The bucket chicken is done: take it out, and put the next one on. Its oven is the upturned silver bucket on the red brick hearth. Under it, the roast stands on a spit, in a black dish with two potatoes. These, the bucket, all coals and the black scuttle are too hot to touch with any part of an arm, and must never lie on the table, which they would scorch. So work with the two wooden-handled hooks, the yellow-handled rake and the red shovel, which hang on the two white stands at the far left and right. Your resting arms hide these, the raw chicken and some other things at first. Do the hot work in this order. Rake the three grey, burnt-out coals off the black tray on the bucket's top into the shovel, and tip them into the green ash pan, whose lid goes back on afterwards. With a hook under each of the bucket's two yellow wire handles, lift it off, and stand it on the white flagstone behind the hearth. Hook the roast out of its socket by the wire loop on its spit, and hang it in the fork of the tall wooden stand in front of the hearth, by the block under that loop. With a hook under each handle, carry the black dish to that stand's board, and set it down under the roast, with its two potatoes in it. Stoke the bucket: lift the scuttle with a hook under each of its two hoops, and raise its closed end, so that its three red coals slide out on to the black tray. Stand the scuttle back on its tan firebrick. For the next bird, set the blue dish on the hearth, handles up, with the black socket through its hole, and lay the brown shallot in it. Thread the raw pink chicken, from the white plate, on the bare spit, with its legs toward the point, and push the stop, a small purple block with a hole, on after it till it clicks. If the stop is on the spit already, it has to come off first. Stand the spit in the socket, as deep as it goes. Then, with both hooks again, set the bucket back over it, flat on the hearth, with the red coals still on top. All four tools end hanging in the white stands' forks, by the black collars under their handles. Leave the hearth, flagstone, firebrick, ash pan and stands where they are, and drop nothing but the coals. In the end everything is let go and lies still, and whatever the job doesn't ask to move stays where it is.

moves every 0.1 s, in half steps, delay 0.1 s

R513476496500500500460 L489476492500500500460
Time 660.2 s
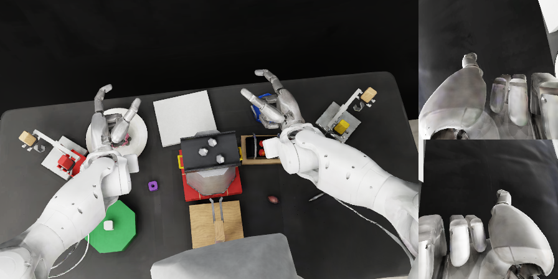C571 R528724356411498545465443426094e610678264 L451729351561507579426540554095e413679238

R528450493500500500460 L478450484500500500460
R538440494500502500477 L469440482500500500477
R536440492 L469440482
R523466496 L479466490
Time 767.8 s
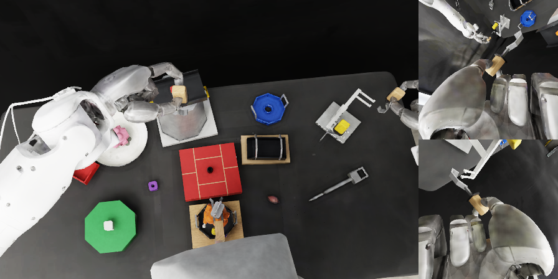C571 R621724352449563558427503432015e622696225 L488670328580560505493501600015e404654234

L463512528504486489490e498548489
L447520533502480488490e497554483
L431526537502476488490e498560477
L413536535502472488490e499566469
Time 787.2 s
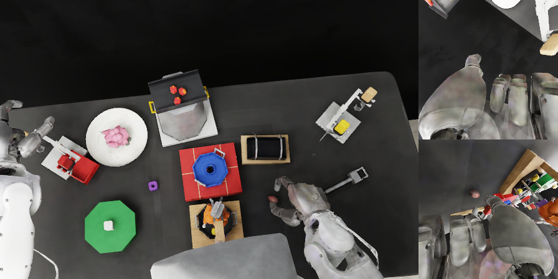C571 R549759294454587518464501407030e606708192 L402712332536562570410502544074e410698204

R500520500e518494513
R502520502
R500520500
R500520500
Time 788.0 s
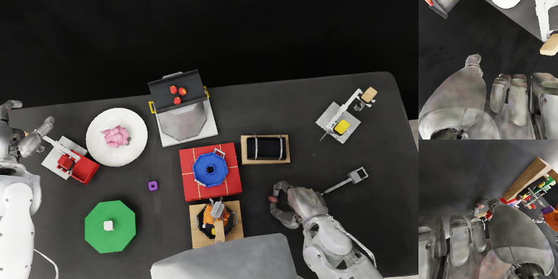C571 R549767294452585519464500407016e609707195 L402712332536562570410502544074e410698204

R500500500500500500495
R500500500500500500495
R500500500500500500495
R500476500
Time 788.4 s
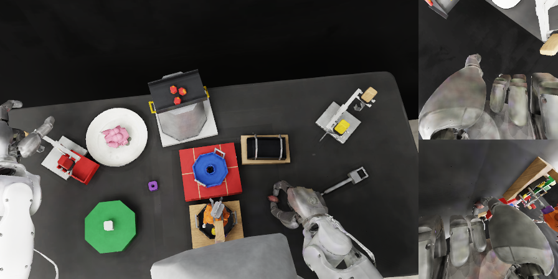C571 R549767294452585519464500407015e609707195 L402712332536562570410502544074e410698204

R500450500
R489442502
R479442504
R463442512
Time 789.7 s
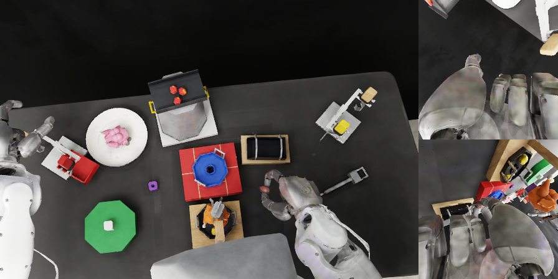C571 R540748297451585519464500407015e606710198 L402712332536562570410502544074e410698204

R447504515501478496490e488518547
R425502521501466496490e482522568
R414500526503458492490e477520585
R414498528504456489490e475514595
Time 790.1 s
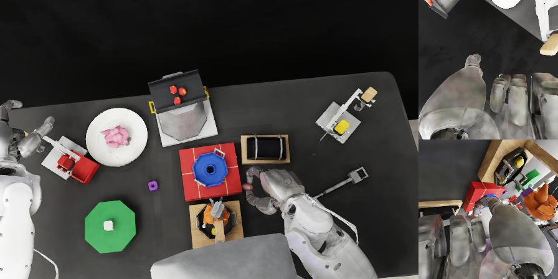C571 R528749300451587509484501401015e603712208 L402712332536562570410502544074e410698204

R421496525503456484490e474506601
R431494524501458482490e474498599
R445494525501462482490e476492593
R460494521503468482490e478486577
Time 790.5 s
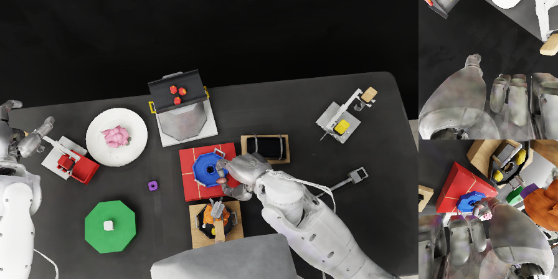C571 R512750305462592495516501401015e598714227 L402712332536562570410502544074e410698204

R475494518503476484490e484486558
R488494512502486490490e490490535
R495496505501496496490e496496513
hold
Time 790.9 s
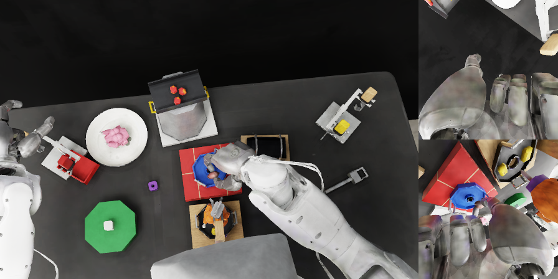C571 R507749308471595491530501405015e595711238 L402712332536562570410502544074e410698204

hold
hold
hold
R498510500
R498518500
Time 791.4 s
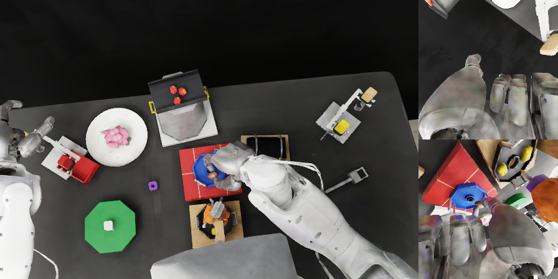C571 R507749308472596491530500405015e595711239 L402712332536562570410502544074e410698204

R498520500e515486517
R500520500e521482522
R505516505
R502516500
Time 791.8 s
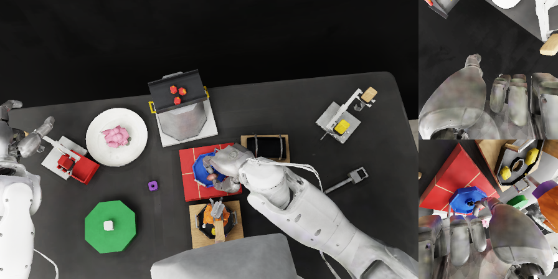C571 R507753308472595491530500405015e597709241 L402712332536562570410502544074e410698204

R500510500500498500517
R500504500500498500517e506492509
R500500502502500500512e507494507
hold
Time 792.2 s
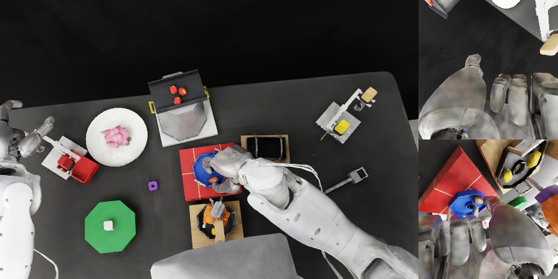C571 R506755308471595491531500405026e598709242 L402712332536562570410502544074e410698204

hold
hold
hold
R500458500
R500416500
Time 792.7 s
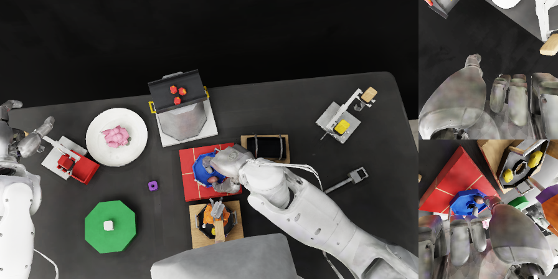C571 R506751307472595491531500405026e599708242 L402712332536562570410502544074e410698204

R522410504
R542418501
R560426503500500500519
R569432502500500500519
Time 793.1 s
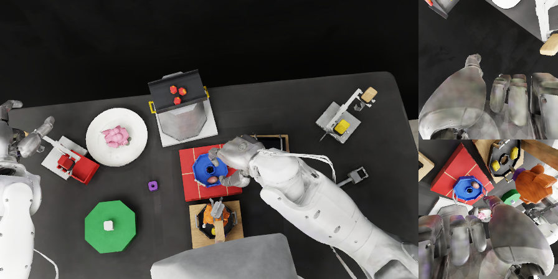C571 R514733308471595492531501405035e605703243 L402712332536562570410502544074e410698204

R571434502500500500511e563452501
R571434502e565444501
R574430507
R571432502
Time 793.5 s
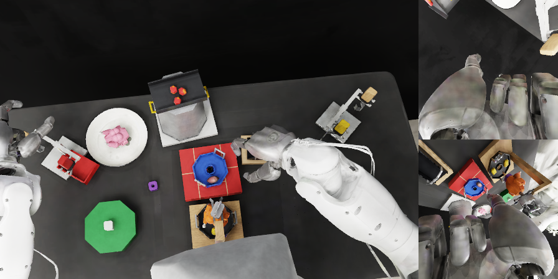C571 R527720309471595492531501405044e615696242 L402712332536562570410502544074e410698204

R541464499
R512494500e514480502
Re507488505
hold
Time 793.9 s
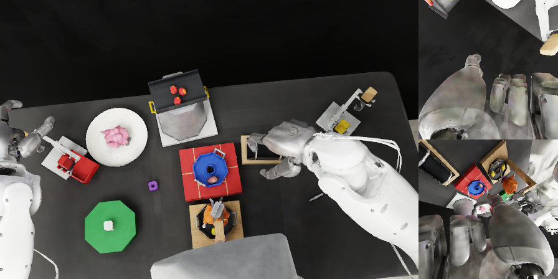C571 R534714309471595491531501405044e621690241 L402712332536562570410502544074e410698204

hold
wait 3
R505506505500502500500e500500498
R525522519500506502500e508498489
R553544536502510502500e518492477
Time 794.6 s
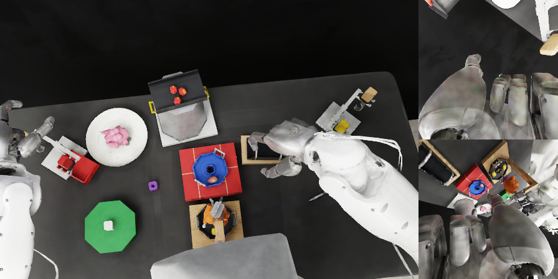C571 R536716311470595492529501404044e623689239 L402712332536562570410502544074e410698204

R581566545504510501500e526486468
R608584543507508497500e529482460
R632596533508504491500e532476459
R651598516509496485500e532470459
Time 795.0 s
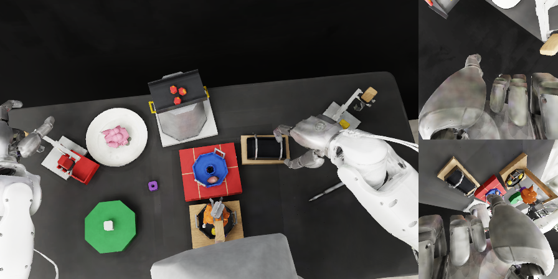C571 R554729319470595498524505403044e627686234 L402712332536562570410502544074e410698204

R663596498508488479500e531466463
R662590478505482474500e526464468
R653576464501480474500e523464474
R632558456496478475500e518468481
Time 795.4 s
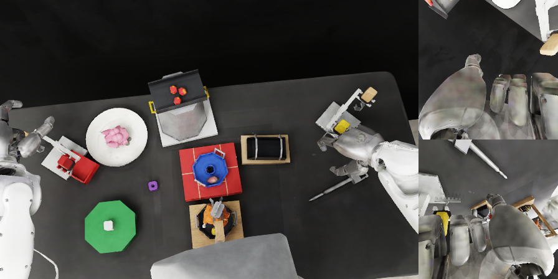C571 R588748318486599501534506406044e633680226 L402712332536562570410502544074e410698204

R601540459495480481500e513476486
R562524472498488489500e508484491
R524510488499496496500e503494496
R505502497
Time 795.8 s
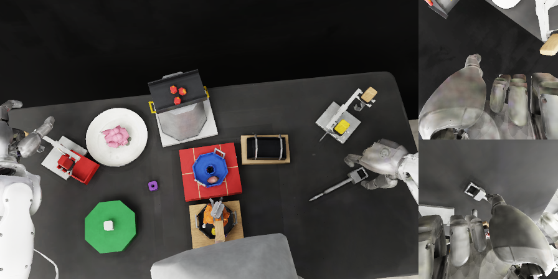C571 R606756311497600498545499411045e636676224 L402712332536562570410502544074e410698204

hold
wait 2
R500510500
R500520500502500498500
R498524500
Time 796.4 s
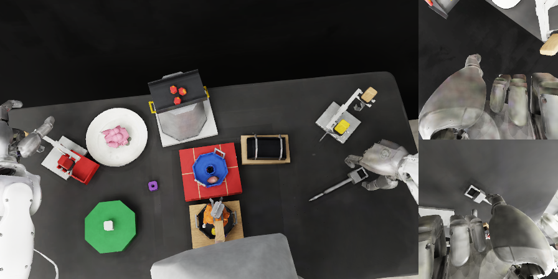C571 R606757311498600498545499411045e635676224 L402712332536562570410502544074e410698204

R500524500502500500500e502490514
R500522502e503484519
R503514507
R500520502
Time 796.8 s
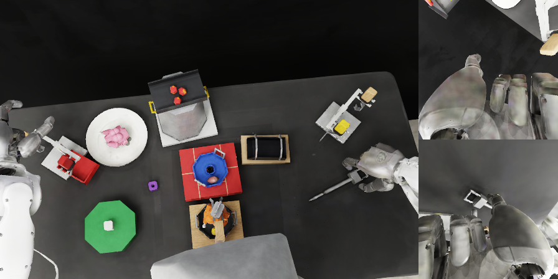C571 R606763311498600499545500411045e635676226 L402712332536562570410502544074e410698204

R500522500
R498512500502498500469e500494510
R498502500502498500469e505486509
R503496505502500500487
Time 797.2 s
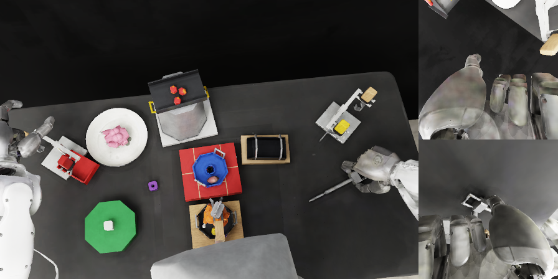C571 R606766311498600499545500411031e634677227 L402712332536562570410502544074e410698204

R500500502500500500487
R500500502500500500487
R500468500
R500438500
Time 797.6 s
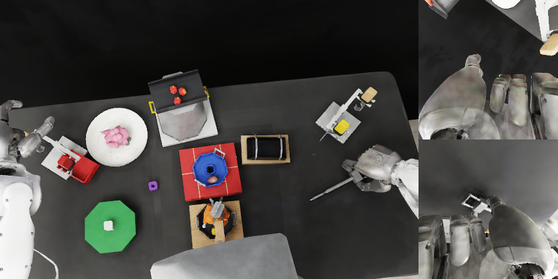C571 R606764311497600499546501411030e635675227 L402712332536562570410502544074e410698204

R493426503
R479428502
R458430507
R441432510e505464509
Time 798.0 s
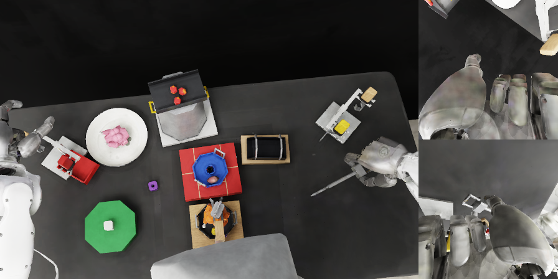C571 R601749312497600500546501411030e638665227 L402712332536562570410502544074e410698204

R435432511e502476511
R437430513
R464460508
R491488505
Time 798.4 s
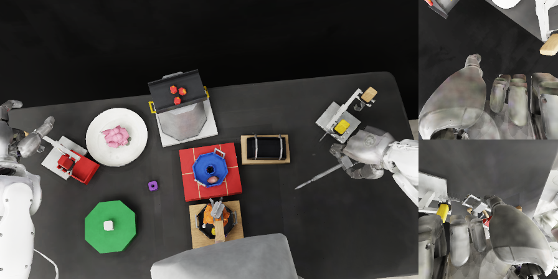C571 R588735314498600500546501411030e639660229 L402712332536562570410502544074e410698204

R500500500
hold
R500500502500502502490e500502500
R495500505497506506490e498506502
R488500508496510510490e497510504
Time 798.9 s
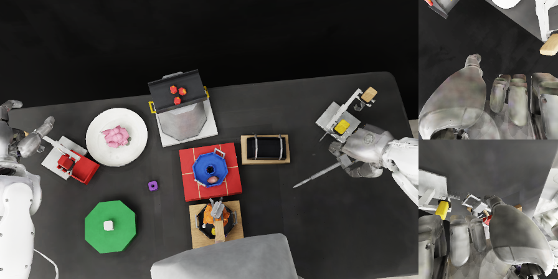C571 R588736314496600499544500410030e638661229 L402712332536562570410502544074e410698204

R480498513496514513490e495514507
R473498516493520519490e494520509
R466496522490522523490e492524513
R459496523488524524490e489526518
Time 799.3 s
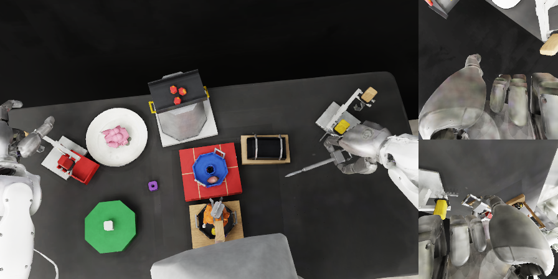C571 R584736316485599495533500406030e637664231 L402712332536562570410502544074e410698204

R450490528485524528490e486528522
R445490527483524529490e483528527
R436486529481524529490e480526531
R430484528476522530490e477526539
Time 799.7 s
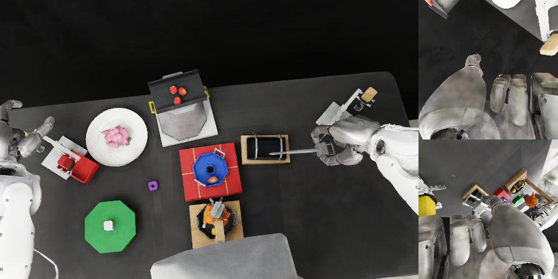C571 R571735322461591487514492401030e634670237 L402712332536562570410502544074e410698204

R424480527474518530490e474522542
R419474524473514528490e471518548
R413468523471512527490e469512551
R411464519469510525490e466506553
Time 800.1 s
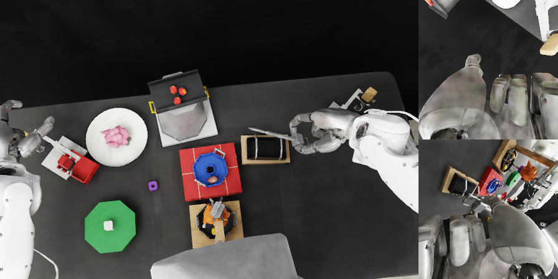C571 R557731326443578476506475403030e629674245 L402712332536562570410502544074e410698204

R410458515470504521490e464500555
R411452511470500519490e462494556
R413448507471498515490e460486556
R418446502472496511490e460480554
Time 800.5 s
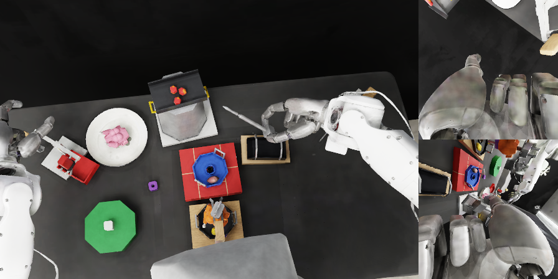C571 R536722328430559460509452413030e620673258 L402712332536562570410502544074e410698204

R423444499474494510490e461474550
R430442496476492508490e461470546
R438442495479492504490e462466542
R444444494481492503490e463464538
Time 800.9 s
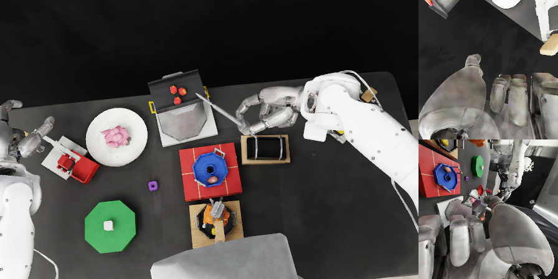C571 R523712327430548448515438423030e613668266 L402712332536562570410502544074e410698204

R450446493484492501490e466464533
R459450493486492500490e469464527
R467456492488492500490e474466522
R473462493490494500490e476472518
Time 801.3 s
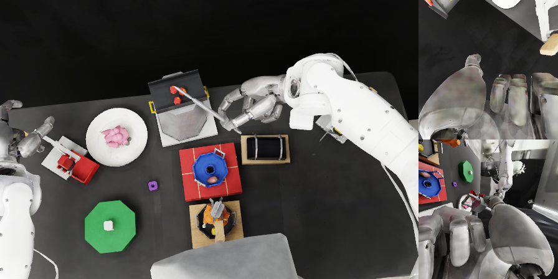C571 R513701325433540437520428433030e606660273 L402712332536562570410502544074e410698204

R479468494494496499490e481476513
R485478495496496499490e486482510
R492486499e491490506
R496494499e495498503
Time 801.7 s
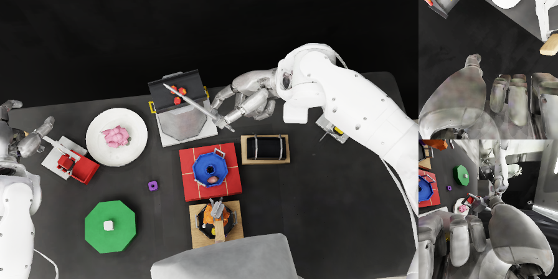C571 R510696324435538434521426436030e603656275 L402712332536562570410502544074e410698204

hold
hold
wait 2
L511512504495504503500e503502507
L540544515484516511500e510506524
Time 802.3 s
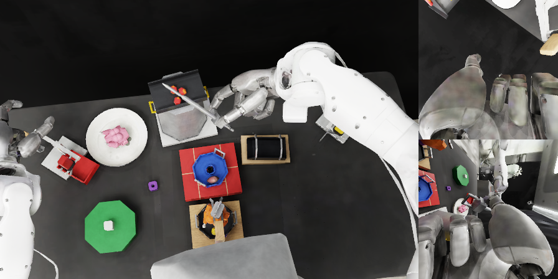C571 R509696324435538434522426436030e602656276 L402712332536562570410501544074e410698205

L577582526472530521500e520510548
L606604531460540532500e531510568
L619610527452548540500e536506584
L615598518451550546500e539496588
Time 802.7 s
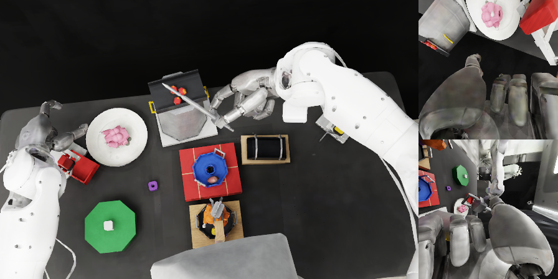C571 R509696324435538434522426436030e602656276 L419732336535584542424499565074e414699215

L592578510455546551500e540488586
L562552505458540552500e537482578
L536528502468530543500e530480562
L518510503483516527500e518486536
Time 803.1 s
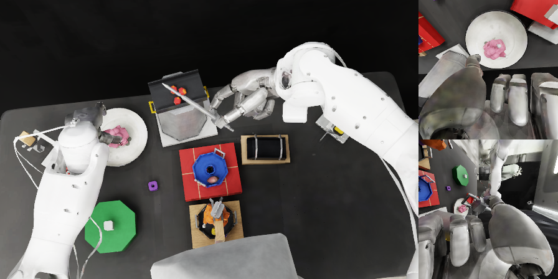C571 R509696324435538434522426436030e602656276 L435747337507600504448501585074e422697231

L506502503494506511500e508494514
hold
hold
hold
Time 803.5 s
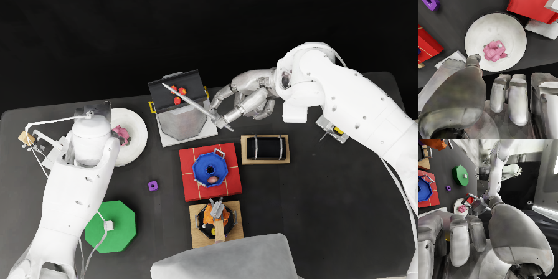C571 R509696324435538434522426436030e602656276 L437748338499600498452501588075e424696235

hold
L502512500
L502522500
L502526500
L502526500
L502526498500502498500
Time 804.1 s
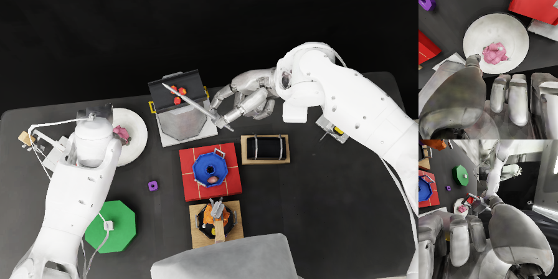C571 R509696324435538434522426436030e602656276 L437752338499600498452501588075e425696235

L500524500
L500524500
L502524500
L500524500
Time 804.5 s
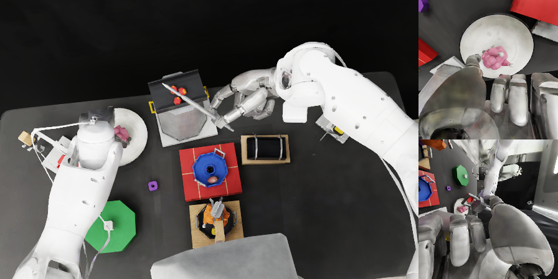C571 R509696324435538434522426436030e602656276 L437757338500600498453501588075e426697235

L500522500
L502522500
L502524500
L500514500502500500466
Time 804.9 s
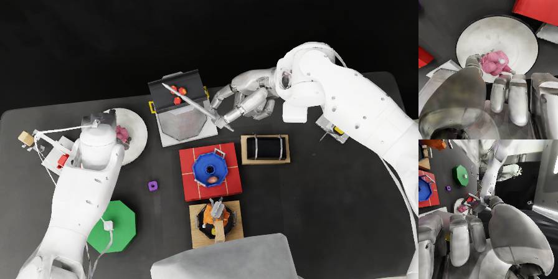C571 R509696324435538434522426436030e602656276 L437762338500600498453501588075e427698236

L500504500502500500466
L500500500500500500487
L500500500500500500492
L500500500500500500492
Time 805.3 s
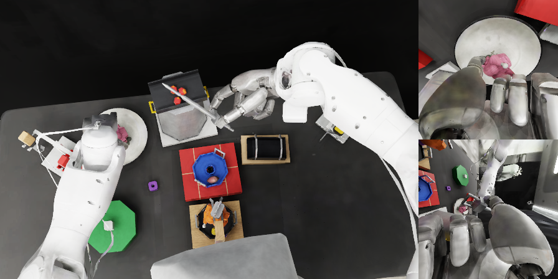C571 R509696324435538434522426436030e602656276 L437763338500600499453501588053e427698236

L500500500500500500492
L500470500
L500440500
L496428501
L498428500
L498458500
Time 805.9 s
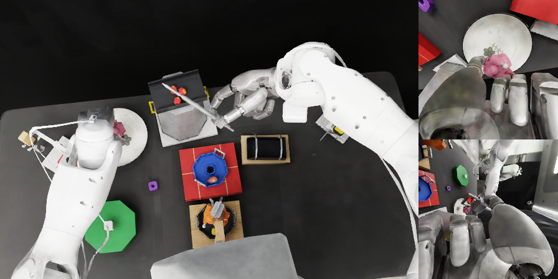C571 R509696324435538434522426436030e602656276 L437749338500600499453501588053e425696235

L498490500
hold
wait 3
L503486509504502503490e497494504
L510450526511512506490e490480510
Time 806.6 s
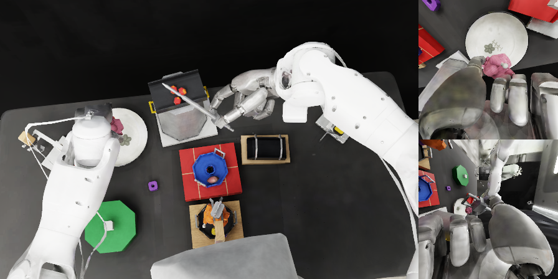C571 R509696324435538434522426436030e602656276 L437748338499600499453500588053e423695235

L522402547522524512490e479462517
L535362557531534518490e470444521
L545338555537542523490e462426522
L552328538538548529490e456414517
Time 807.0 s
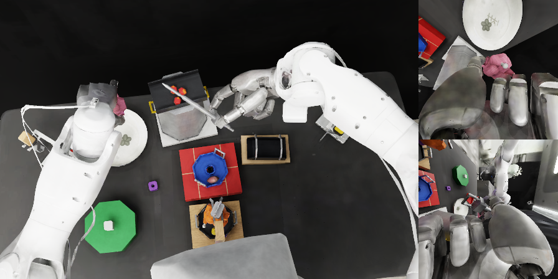C571 R509696324435538434522426436030e602656276 L444725347491598518473480594053e419686238

L558332516537550533490e456408507
L558348494533550534490e458404497
L554372473526550535490e460406487
L544398457520546536490e463412477
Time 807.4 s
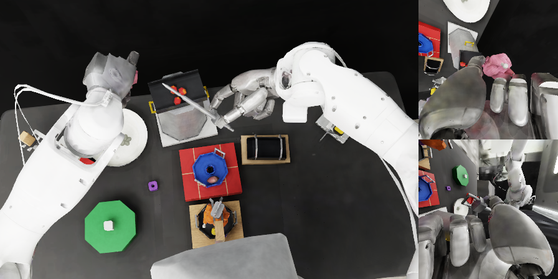C571 R509696324435538434522426436030e602656276 L456693349481586546517456588053e410667239

L536424447515540533490e466422472
L526446446511534528490e473434469
L517464450508528524490e479448468
L509478461505520517490e484464475
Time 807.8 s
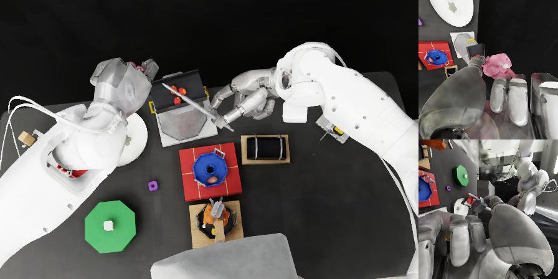C571 R509696324435538434522426436030e602656276 L464678337477576561553457573053e403651233

L504488476502510511490e493480484
L501494492e499492496
hold
hold
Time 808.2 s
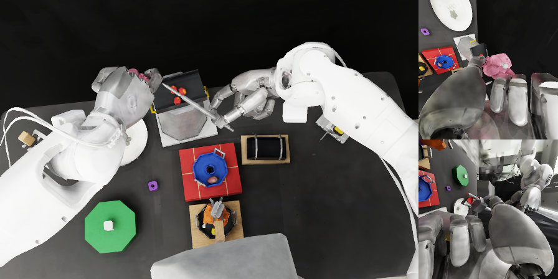C571 R509696324435538434522426436030e602656276 L465676334477574563558458570053e402647231

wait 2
L525482517498500500490
L551464535
L547478520
L530502501e514480515
